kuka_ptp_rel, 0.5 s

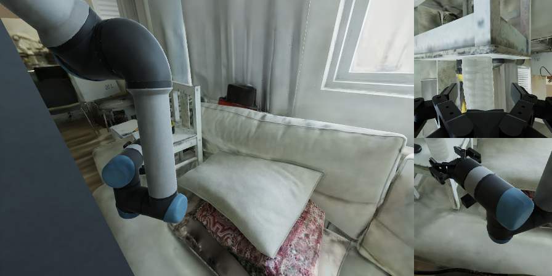R joints -162 45 53 -268 -68 179, 388 365 346, 75 64 -17, -64 77 5, 76. Camera 47 -237 661, 69 57 -45, 60 -79 -8

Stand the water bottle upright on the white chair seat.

PTP_REL {A1 -0.31, A2 -0.08, A3 0.72, A4 -0.62, A5 0.31, A6 -0.07}
